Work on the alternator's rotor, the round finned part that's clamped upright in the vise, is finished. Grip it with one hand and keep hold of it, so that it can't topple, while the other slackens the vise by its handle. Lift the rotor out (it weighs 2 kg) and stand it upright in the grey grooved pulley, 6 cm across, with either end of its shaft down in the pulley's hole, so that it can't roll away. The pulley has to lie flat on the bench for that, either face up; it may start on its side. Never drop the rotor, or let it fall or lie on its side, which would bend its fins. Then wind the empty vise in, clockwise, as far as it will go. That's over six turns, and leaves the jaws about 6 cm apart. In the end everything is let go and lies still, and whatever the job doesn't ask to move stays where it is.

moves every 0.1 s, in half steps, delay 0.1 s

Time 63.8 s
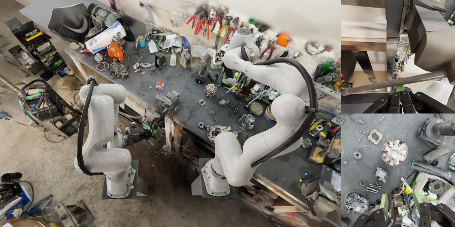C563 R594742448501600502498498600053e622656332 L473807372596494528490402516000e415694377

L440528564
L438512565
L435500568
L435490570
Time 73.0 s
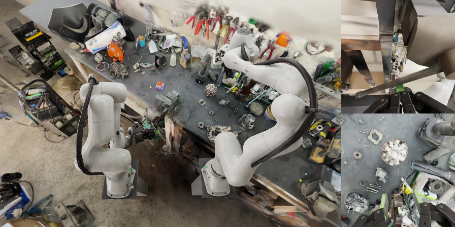C563 R594742448501600502498498600053e622656332 L480802371596494529489402515000e417690376

L447550553
L443538559
L439528562
L438512565
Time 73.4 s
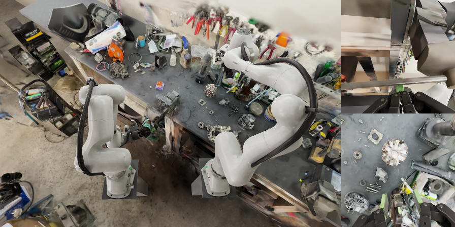C563 R594742448501600502498498600053e622656332 L470809379596495528490402516000e413695377

L435500568
L435490570
L433466575
L429442578
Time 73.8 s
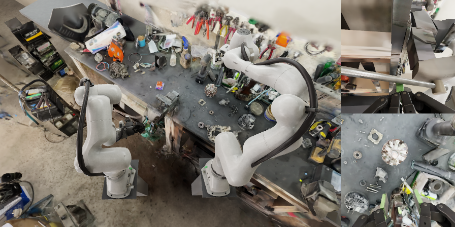C563 R594742448501600502498498600053e622656332 L459807387596496527491402516000e409691376

L440426570502494499500
L455424558501494498500
L475422535501494498500
L483418526
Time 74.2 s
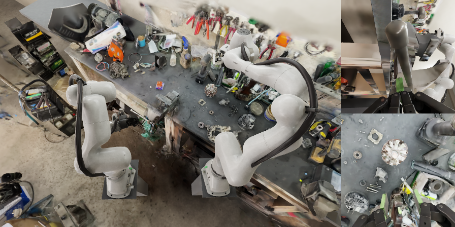C563 R594742448501600502498498600053e622656332 L451795396596496529492402516000e406680370

L494414514
L503410510
L516414499
L524416491
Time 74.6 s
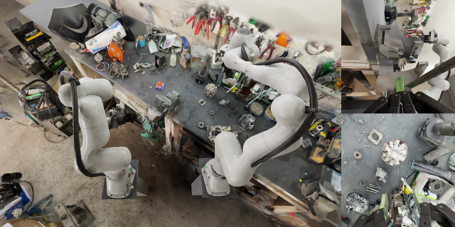C563 R594742448501600502498498600053e622656332 L450780397595497530492402515000e407668363

L520448490
L509476495
L502496499
hold
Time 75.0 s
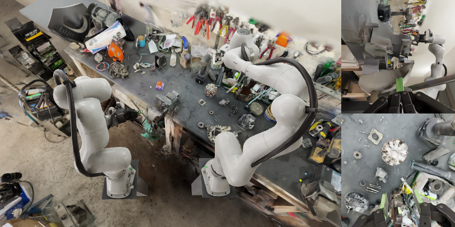C563 R594742448501600502498498600053e622656332 L452774396595496530491402515000e409661358

hold
L517476487
L532456474
L552446457
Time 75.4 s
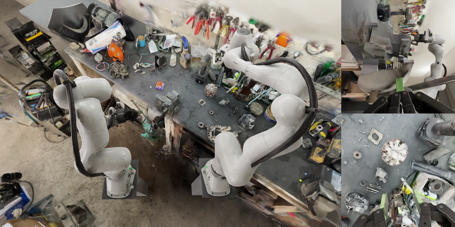C563 R594742448501600502498498600053e622656332 L455771394595496530491402515000e410658356

L556454452
L556470452
L558486449
L562500444
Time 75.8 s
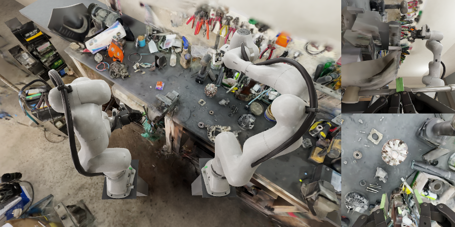C563 R594742448501600502498498600053e622656332 L465763387595495531490402514000e414651348

L564510443
L561524446
L558538449
L556548450
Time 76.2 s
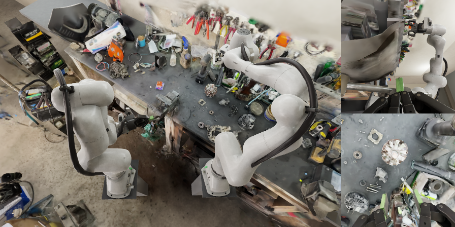C563 R594742448501600502498498600053e622656332 L476766377595494531489402514000e417652349

L548560458
L539568470
L533574478
L525582486
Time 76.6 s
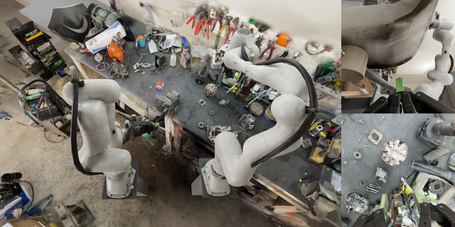C563 R594742448501600502498498600053e622656332 L484776370595494530489402514000e420662360

L515586493
L508588500
L496588507
L484586517
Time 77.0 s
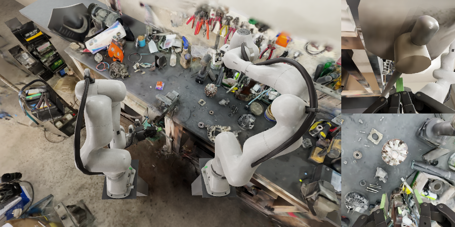C563 R594742448501600502498498600053e622656332 L486790368595494530489402515000e421677371

L476584526
L467576535
L458568542
L454562547
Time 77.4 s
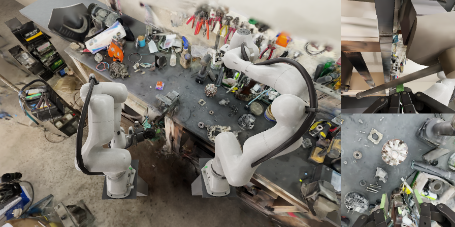C563 R594742448501600502498498600053e622656332 L481802372596494529489402515000e418689376

L445550554
L441540560
L438530565
L438514565
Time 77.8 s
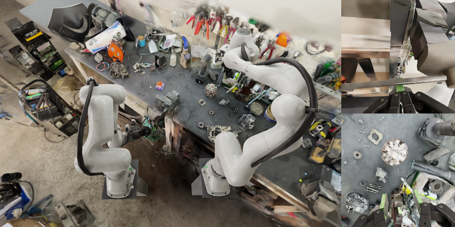C563 R594742448501600502498498600053e622656332 L471809380596494528490402515000e414694377

L435502568
L435492570
L431466575
L427444578
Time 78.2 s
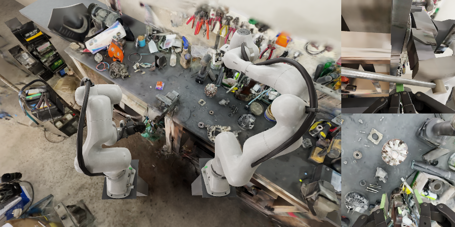C563 R594742448501600502498498600053e622656332 L461807388596495528491402515000e409691376

L438428571
L453426558499494498500
L476424537
L483420526
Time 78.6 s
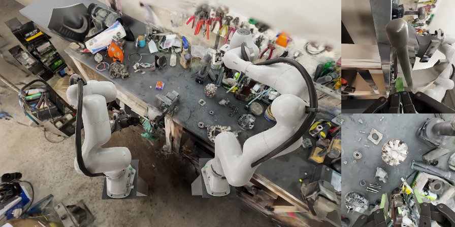C563 R594742448501600502498498600053e622656332 L452795397596496529491402516000e407680371

L493414517
L499412511
L515414500
L524418491
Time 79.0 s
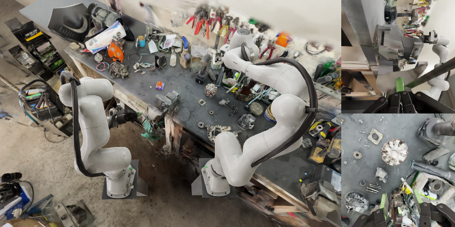C563 R594742448501600502498498600053e622656332 L451780398595497530492402516000e408667363

L535428479
L542434473
L551450460
L555460452
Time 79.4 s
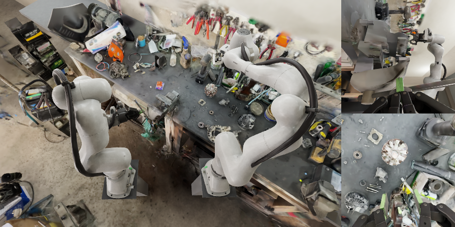C563 R594742448501600502498498600053e622656332 L458768394595496530491402515000e411656353

L556468450
L558484449
L562498444
L564510443
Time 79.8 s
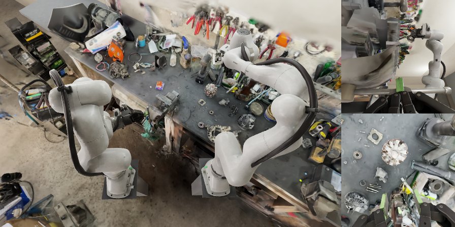C563 R594742448501600502498498600053e622656332 L469763385595495531490402515000e415650347

L561524446
L553534453
L543540462
L535536471
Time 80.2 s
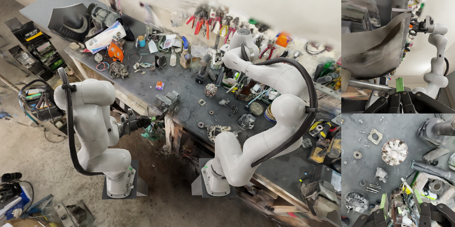C563 R594742448501600502498498600053e622656332 L478767377595494530489402515000e418651349

L522524483
L517524487
L514528490
L514532490
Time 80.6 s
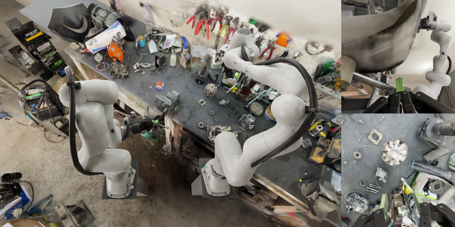C563 R594742448501600502498498600053e622656332 L482770374595494530489402515000e420655353

L512530492
L511524495
L511524495
L511526495
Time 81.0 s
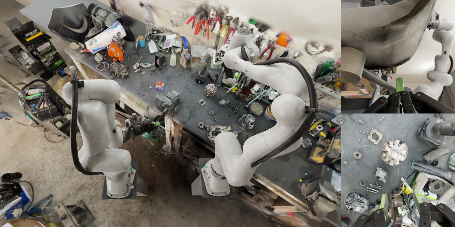C563 R594742448501600502498498600053e622656332 L483772372595494530489402515000e420657356

L511526497
L508520500
L504514501
L503512503
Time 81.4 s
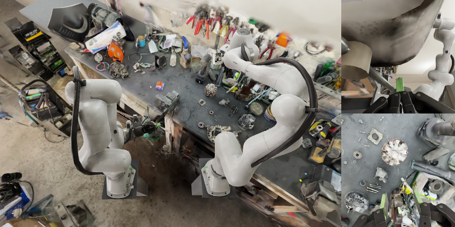C563 R594742448501600502498498600053e622656332 L484774372595494530489402515000e421659358

L503512503
L503512503
L501512504
L501512504
L501512504
L504518501
L506524500
L508530498
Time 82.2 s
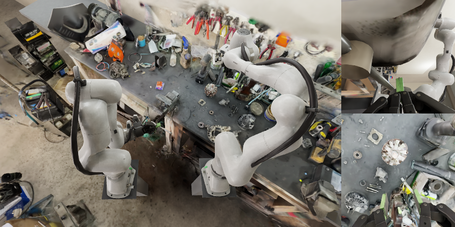C563 R594742448501600502498498600053e622656332 L485775371595494530489402515000e421660359

L508528498
L508526498
L506526498
L506528498
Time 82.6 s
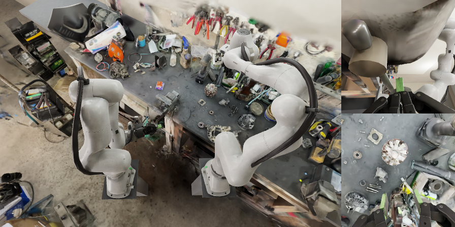C563 R594742448501600502498498600053e622656332 L486779370595494530489402515000e422664362

L504530499
L504532499
L502532499
L502540499497500505500
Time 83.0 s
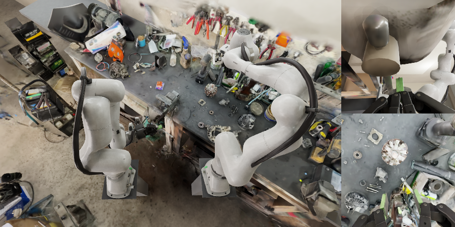C563 R594742448501600502498498600053e622656332 L487780370595492530487402514000e422668365

L502548499498502507500
L500500500500500500500
L500500500500500500500
hold
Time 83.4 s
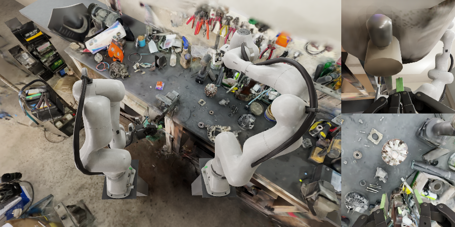C563 R594742448501600502498498600053e622656332 L487780370595490530485402514000e421669366

L497502505
L481492493
L464480484
L455464474
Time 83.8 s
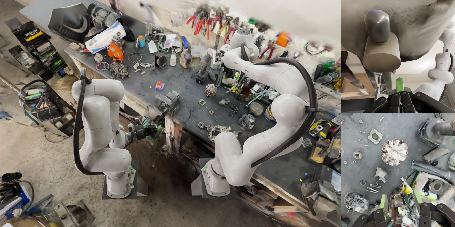C563 R594742448501600502498498600053e622656332 L484779368595490530485402514000e419667364

L460458477
L468458476
L470458478
L479474487
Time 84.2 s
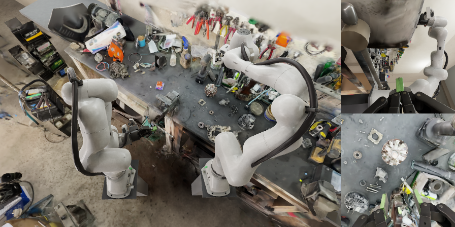C563 R594742448501600502498498600053e622656332 L477770363595489531485402513000e415661359

L491492497
L501504502
L501504502
hold
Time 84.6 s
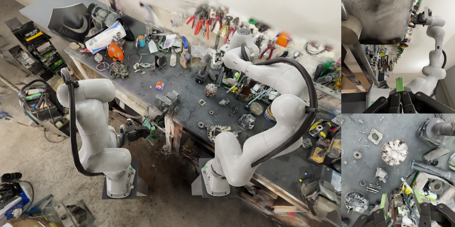C563 R594742448501600502498498600053e622656332 L476769362595490531485402513000e414658356

hold
hold
hold
hold
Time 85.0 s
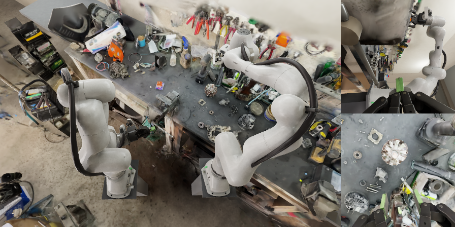C563 R594742448501600502498498600053e622656332 L476769363595490531485402513000e414658356

hold
hold
hold
hold
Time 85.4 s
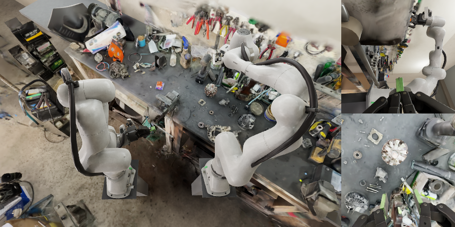C563 R594742448501600502498498600053e622656332 L476769363595490531485402513000e414658356

hold
hold
hold
hold
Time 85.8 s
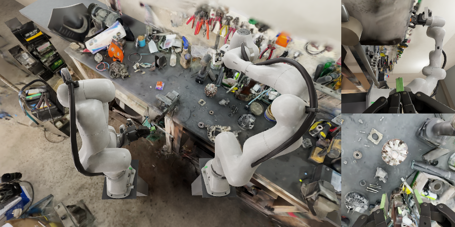C563 R594742448501600502498498600053e622656332 L476769363595490531485402513000e414658356

done
